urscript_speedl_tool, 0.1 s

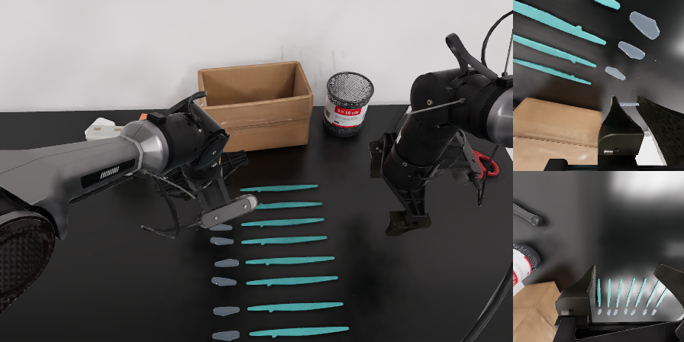R 200 514 333, -5 100 3, 6 3 -100, 99. L -91 546 386, -7 94 33, -92 7 -39, 34. Camera 593, -1 79 61, 100 1 0

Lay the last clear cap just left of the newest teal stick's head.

speedl(in_tool([0.000, 0.000, 0.000, 0.00, 0.00, 0.00]), a=5) # right
rq_move(0) # right
speedl(in_tool([0.007, -0.050, 0.065, 0.01, -0.23, 0.40]), a=5) # left
rq_move(186) # left
